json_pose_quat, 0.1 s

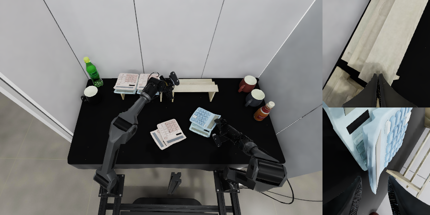R 289 -290 61, 75 24 -61, 46 48 75, 33. L 492 -30 132, 45 -40 -80, -87 -40 -30, 0. Camera -128 41 985, 50 -1 -87, -3 -100 -1
{"right": {"position": [0.289, -0.290, 0.061], "rotation": [0.313, 0.407, 0.801, 0.308], "gripper": 0.033}, "left": {"position": [0.492, -0.030, 0.132], "rotation": [0.033, 0.773, -0.549, 0.316], "gripper": 0.000}}

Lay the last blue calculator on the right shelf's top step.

{"right": {"position": [0.306, -0.287, 0.045], "rotation": [0.313, 0.405, 0.804, 0.303], "gripper": 0.034}, "left": {"position": [0.493, -0.032, 0.125], "rotation": [0.031, 0.763, -0.548, 0.342]}}
